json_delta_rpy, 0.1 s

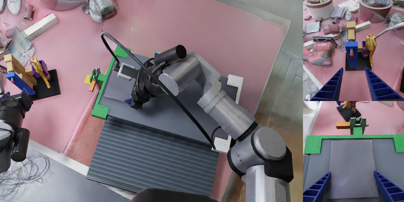R 473 134 200, 9 61 -78, 99 -14 0, 91. L 407 503 216, 75 33 -58, 40 -92 0, 50. Camera 137 17 1105, 31 4 -95, 13 -99 0

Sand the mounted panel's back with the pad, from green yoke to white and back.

{"right": {"position": {"x": 0.2, "y": 0.1, "z": -0.9}, "grip": 0.49}}
